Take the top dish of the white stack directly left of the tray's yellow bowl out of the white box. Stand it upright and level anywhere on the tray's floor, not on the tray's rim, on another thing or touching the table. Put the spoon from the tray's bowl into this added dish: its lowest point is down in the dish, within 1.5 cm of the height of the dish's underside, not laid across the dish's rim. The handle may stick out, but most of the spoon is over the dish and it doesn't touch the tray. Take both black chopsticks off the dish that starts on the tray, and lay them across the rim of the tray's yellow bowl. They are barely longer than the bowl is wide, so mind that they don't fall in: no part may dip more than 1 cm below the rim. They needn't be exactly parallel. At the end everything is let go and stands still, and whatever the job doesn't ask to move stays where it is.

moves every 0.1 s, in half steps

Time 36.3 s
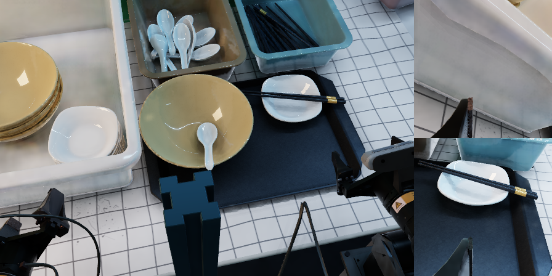C558 R571665345482536592597489523100 L434663316498533595578442522100

R492492498493498505500 L500484500498500502494
R486484499486496507500 L500468502497500503494
R473466500471492512489 L503432507494502507486
R461454502462490516489 L504404509492504510488
R449448507453492517486 L507390516487508512481
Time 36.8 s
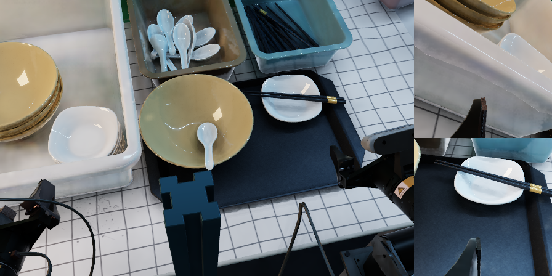C558 R566660345476548584596499528088 L434652317497536593580445524081

R442448512450494516491 L510388521485510513486
R435454517446496511487 L507414532474512509481
R430458520447498507491 L506440540466514507487
R427468523451504500487 L502474547459516501484
R423472526452506494491 L499496551456518497489
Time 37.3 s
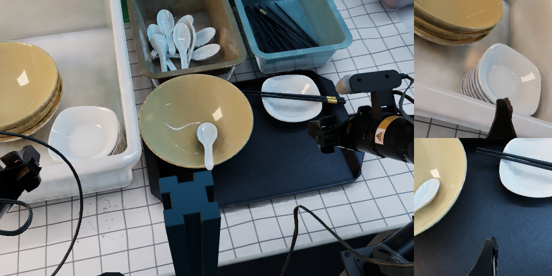C558 R551651349468573561594518528067 L434638324501555583584455529052

R413482522455508490487 L497516553455522490486
R408488521458508487491 L499526553454524484491
R401500515461510483487 L495538550455526480488
R396508510463512480491 L492542547458524477492
R393518502468514477488 L488544545463524474489
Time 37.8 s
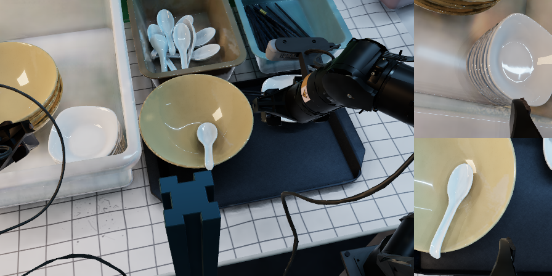C558 R530650352479590538597516518047 L432646334520578560583454532032

R393528495471514473492 L489544543466522470493
R404530490479514475490 L490538537473520472491
R415532486485512476494 L491534531477518473494
R438526485490510479494 L493522523487516477495
R453522488494508482500 L496516520490512479500
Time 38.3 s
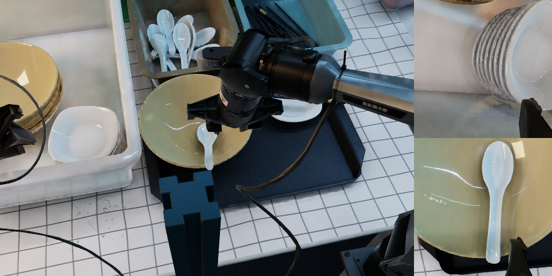C558 R510656350494597525600504509034 L428654341540582541577446533021

R477512493497506487500 L499506512495508487500
R494506499500504492500 L502498509499506494500
L505494505
R503498505 L505494503
R503500503 L505494503
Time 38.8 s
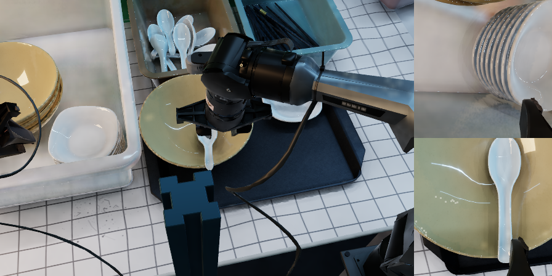C558 R508657349497597524600501507033 L428655341543581539576444533020

R503500503 L505494503
R503498503 L505494503
R503498503 L505496503
R503500503 L505494503
R503500503 L503496503
R503500503 L503496503
R503498503 L503498503
R503500503 L503498503
L503498503
L503498503
L503498503
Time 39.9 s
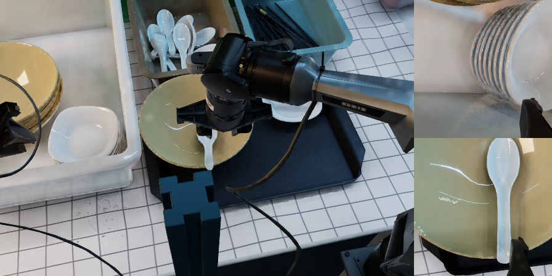C558 R508657349498597525600501507033 L428655342544581539576443532020

L502498502
hold
hold
hold
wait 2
R493514503492498498500 L501518506495502503500
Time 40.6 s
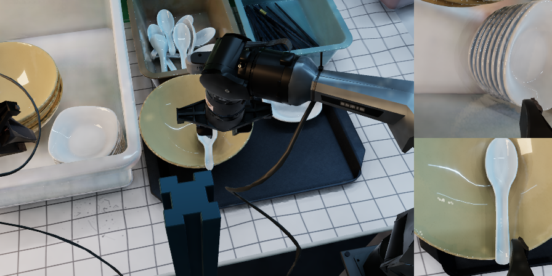C558 R508657349499597525600500507033 L428655342545581539576443532020

R487528503484498497500 L502538511490506506500
R478552506474498496500 L502558517487508512500
R474568507466498497500 L500570520488510518500
R476570507467498499500 L502566521491506514500
R478564506473498500500 L506560518496502511500
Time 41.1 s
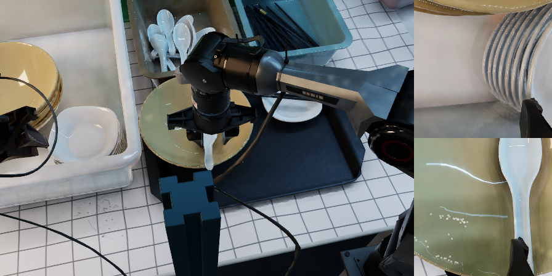C558 R505669350503600508600496508033 L430665345543585530581449530020

R485556503485498503500 L510552512496500507500
R489554502493498505500 L511546506
R493546503497500505500 L508532502
R498542502 L504520499
R500528500 L502512498
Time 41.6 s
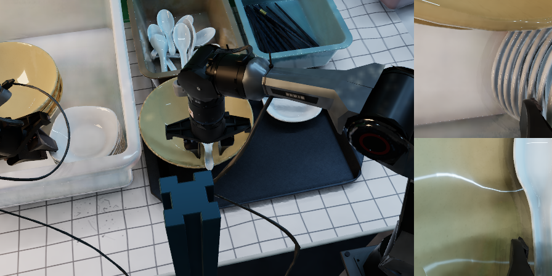C558 R503678350503600503600497509033 L431671347541586529582451530020

R500516500 L501510496
R500508498 L501510496
R502506498 L501510496
R502506498 L501508496
R502506498 L501508496
R500506498 L501508496
R500506498 L501508496
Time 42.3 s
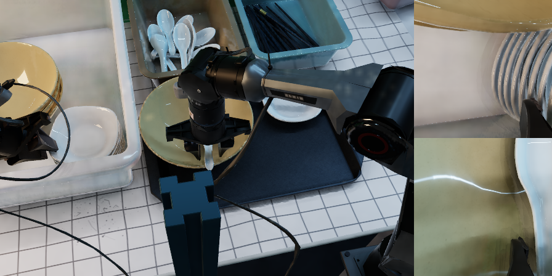C558 R503679350503600503600497508033 L431671347541586529582451530020

R500504500 L501508496
R502504500 L501508496
L500506498
hold
hold
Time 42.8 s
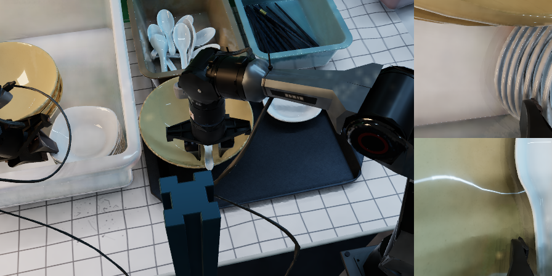C558 R503679350502600503600497508033 L431672347540587529582451531020

hold
hold
hold
hold
hold
hold
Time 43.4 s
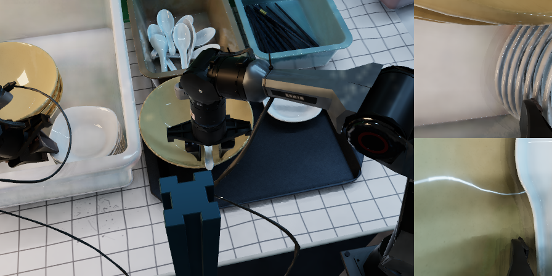C558 R504680350502600502600498508033 L431672347540587529582452531020

R500498500500500500466 L500500500500500500479
R500498500500500500466 L500500500500500500479
R500498500500500500481 L498500498500500500492
R500498500500500500487 L497500497500500500492
R500498500500500500487 L498500498500500502492
R500498500500500500487
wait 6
R498480500506500501490 L498482500
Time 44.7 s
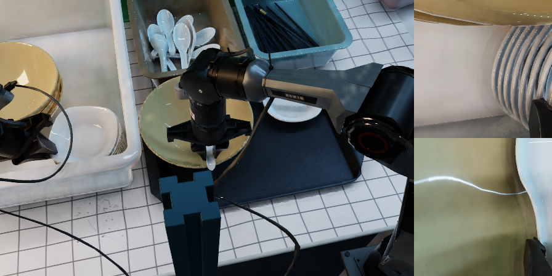C558 R503679350502600502600498508013 L432672347541586529582451531008

R498460500510500502490 L498462502
R504430499516500501490 L498440500503496495492
R514410501520500500490 L498422502508494490492
R546402506527500500490 L507398504517488477493
R575404512531500500490 L517380508528482467494
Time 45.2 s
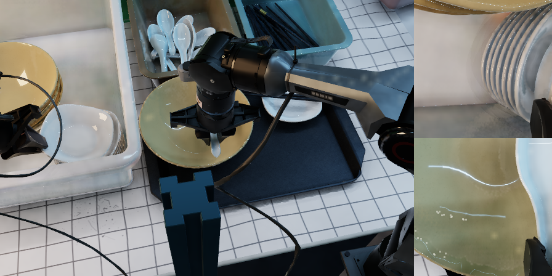C558 R507664351498599514600501509013 L431662345542584533578448533006

R606430531523498497490 L558382517531486462494
R627458546513498495490 L595390523531494460494
R640484553504496491490 L633416520523504462494
R644496552500494492490 L655436513516510463494
R643502539495490493490 L663452515511512466494
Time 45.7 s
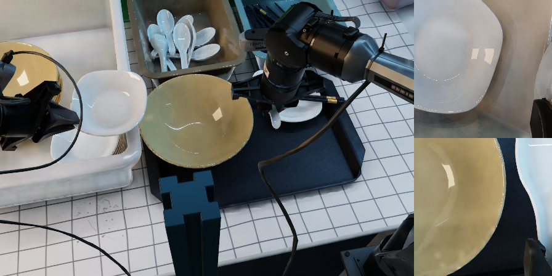C558 R533656360500598522600498509013 L451647348559568544564428526006

R641506528493490494490 L662460518511510468494
R634510516494490499490 L661468520509510469494
R629512509496490501490 L660476518507510469494
R621512499497490503490 L659488520502504472494
R612510493499490504490 L657500520499500475494
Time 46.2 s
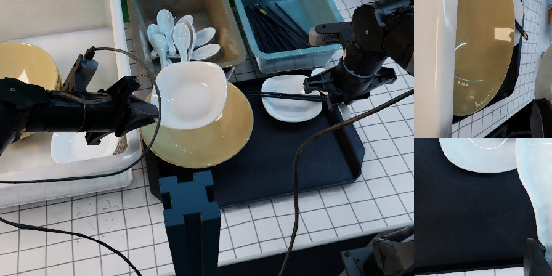C558 R562657363500598517599498513013 L484646350572556540554418518006

R595510488502490502490 L654508525496490481494
R579510486503490503490 L651514530493480484494
R556508487503492503490 L640516532493470486495
R541506490504494501490 L634516533494464489495
R522504494 L622518524494460490495
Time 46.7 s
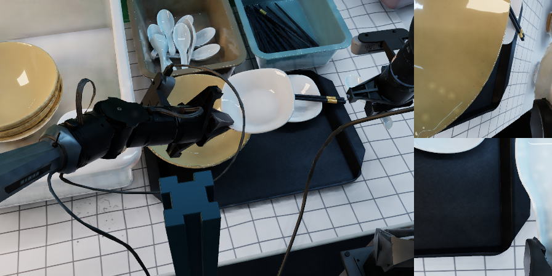C558 R576658360498598518598499518013 L513656352569556546548417529006

R508504500 L613520518493456492495
L602524502495454495495
R500504502 L594528490497454497495
L581532475498454500495
L574536463498456500495
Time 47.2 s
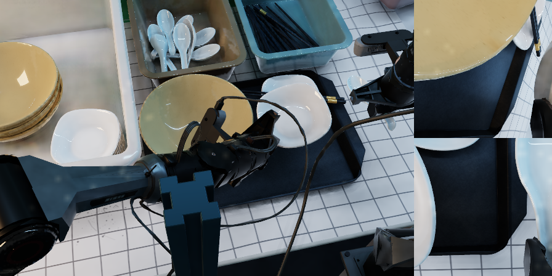C558 R577658360498598519598499519013 L532667349551560561540420545006

L560544458498462502495
R499502504 L550550456497466503495
L536552473495478503495
L527552489493486503495
L520542502494492501495
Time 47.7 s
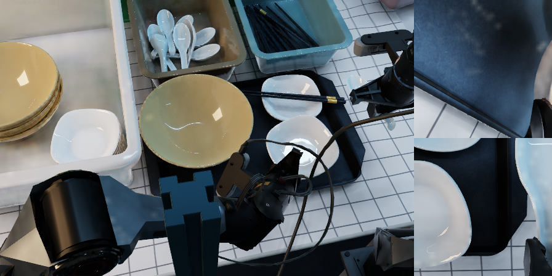C558 R577658360497598519598499519013 L539682341536566566538425554006

L517532506496494499495
L515522505497496497495
L513516505497496497495
L513502507
L513498505
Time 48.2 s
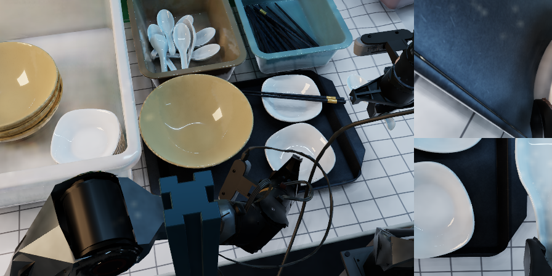C558 R577658360497598519598499519013 L540687341534568565537427557006

L511498504
L509498504
L509498504
L509498504
L509498504
L509498504
L509498504
L507498504
L504498501
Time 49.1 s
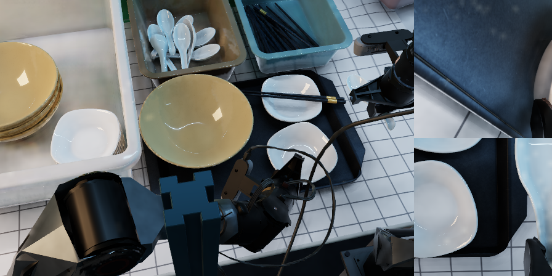C558 R577658360497598519598499519013 L541687341534567566536426557006

hold
hold
hold
L500500500500500500514
L500500500500500500512
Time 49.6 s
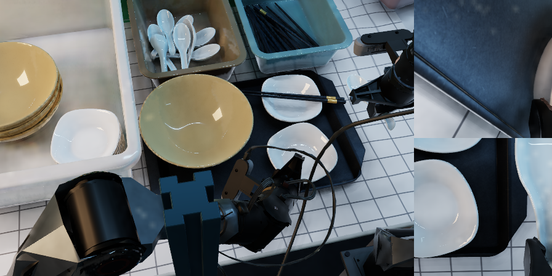C558 R577658360497598519598499519013 L541687341534567566536426557012

L498498498500500500516
L497498495500500500508
L491482484502502498505
L485464474
L477444464503506495500
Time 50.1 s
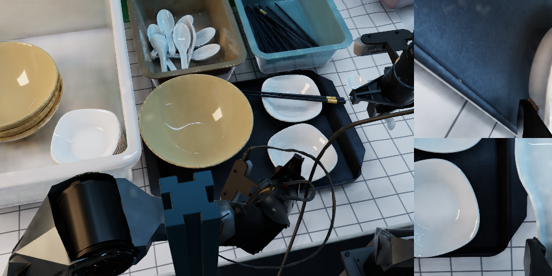C558 R577658360497598519598499519013 L540684340535567566536426556024

L471428463504510491500
R485504493 L456414458503516486500
R472510486498502502490 L449402452502524482500
R447516470496504501490 L431402448500526480500
R429520458498506502490 L414408451498526479500
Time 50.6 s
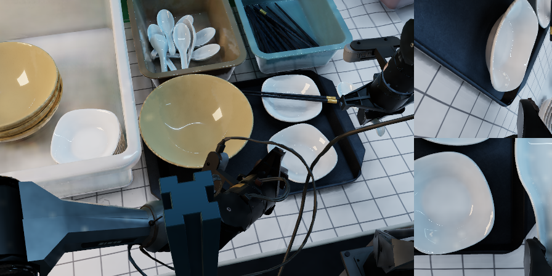C558 R571661357496599516598501518013 L530665331550561562533421551024

R424522447498508498490 L393428454500522482500
R427524441500510498490 L381444456499518484500
R437528441503510497490 L371468452501514486500
R447532444504508499490 L370482447501512486500
R459546454504506499490 L373504442501510488500
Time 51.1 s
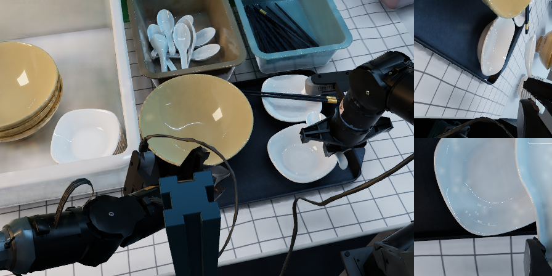C558 R556668345498599514599500515013 L505653323562553558527416548024

R465558462504506499490 L378516439500508490500
R475558474504504499490 L399530439500508492500
R483554484 L417534441501508494500
R490546492 L441534450499506494500
R495542495 L457530460499506496500
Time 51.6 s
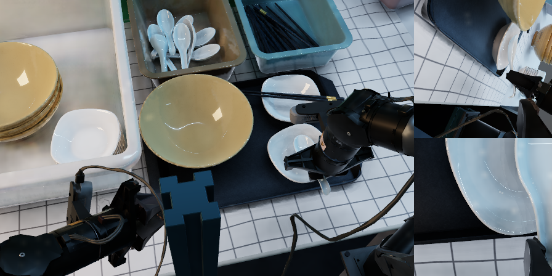C558 R552680339499599515599500513013 L486657313567548556522414546024

R498534498 L477522475
R500530500 L489516483
R500518502 L496508489
R500510502 L498510491
L498510491
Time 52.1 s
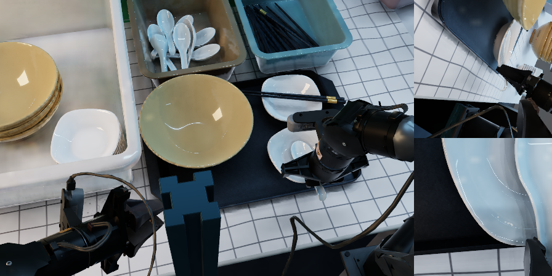C558 R551684339498599516599500512013 L484657312569546556521414546024

L498510491
L498510491
L498510491
L498510491
L498510491
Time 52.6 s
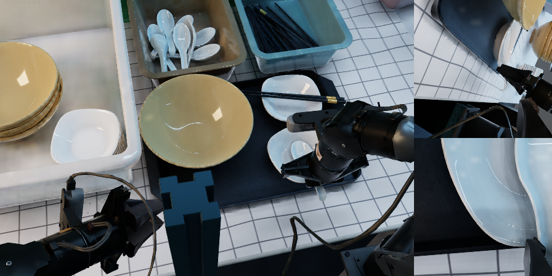C558 R552684339499599516599499513013 L484657312569546556521413545024

L498510491
L498510491
L498510491
L498510491
L498510489
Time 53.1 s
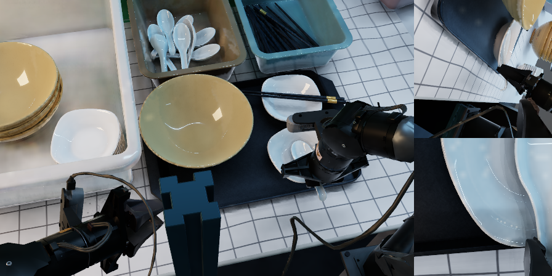C558 R552684339499599516599499513013 L484657312569546556521413545024

L498510491
L498510491
L498510491
L498510491
L498510491
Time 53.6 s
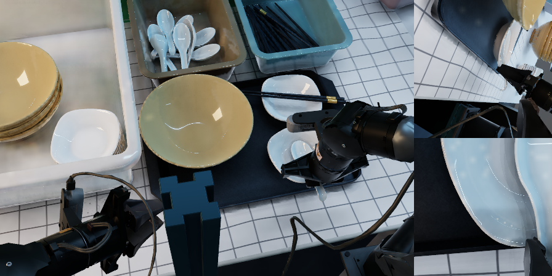C558 R552684339499599516599499513013 L484657312569546556521413545024

L498510491
L498510491
L498510491
L498510491
L498510491
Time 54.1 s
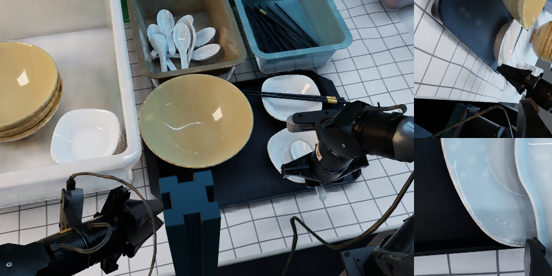C558 R552684339499599516599499513013 L484657312569546556521413545024

L498510491
L497510493
R500498500500500500514 L497510493
R500498500500500500511 L497510493
R502500500500500500509 L498510491
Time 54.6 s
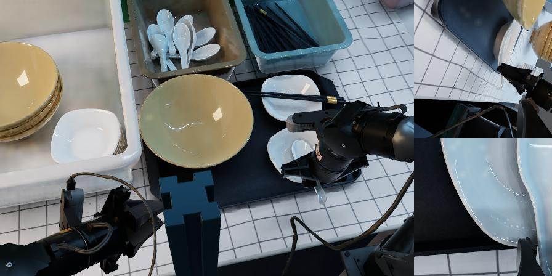C558 R552684339499599516599499513024 L484657312569546556521413545024

L498510491
L498510491
L497510493
R500498500500500500511 L497510493
R500498500500500500511 L497510493
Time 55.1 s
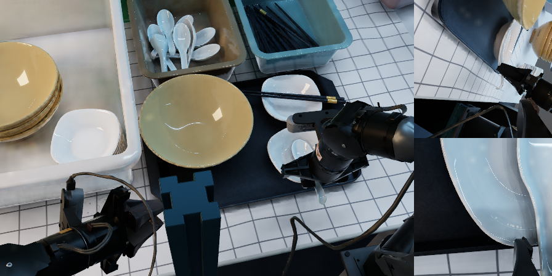C558 R552684339499599516599499513031 L484657312569546556521413545024

R500498500500500500506 L497510493
L498510491
L500510492
L500510492
R500480502 L497510493
R500462502500498500500 L498510491
R497444514502488502500 L498510491
R495436523502478502500 L497510493
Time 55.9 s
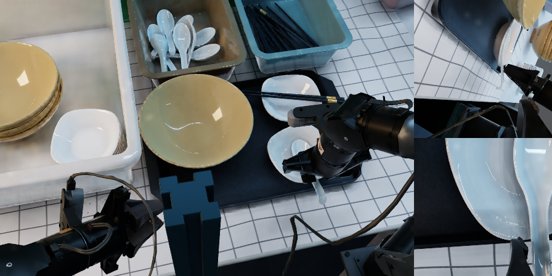C558 R552680340499599516599498516034 L484657312569546556521413545024

R492438537500464502505 L497510493
R492442547500454500505 L497510493
R492452558501446496500 L497510493
R491464561499442494500 L497510493
R492472568498438491500 L497510493
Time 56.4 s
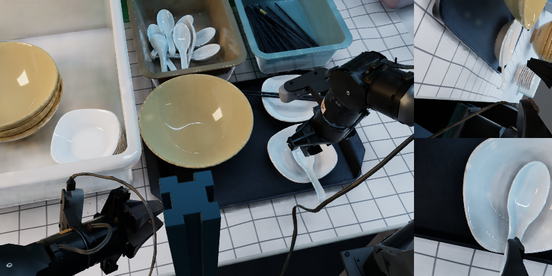C558 R551670351497599516588495548038 L484658312569546556521414545024

R493476572498436491500 L497508493
R496482575498434491506 L499504496
R498486577500434492506 L501502496
R502492578500434492505
R505496581498434491500
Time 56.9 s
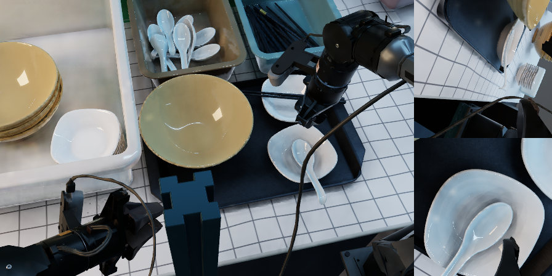C558 R551668367497599514557490581045 L484659311569547556522414546024

R509500580498434491500
R512502578498434491500
R514504568499442494500
R514504560499448496500
R511502545498460498500
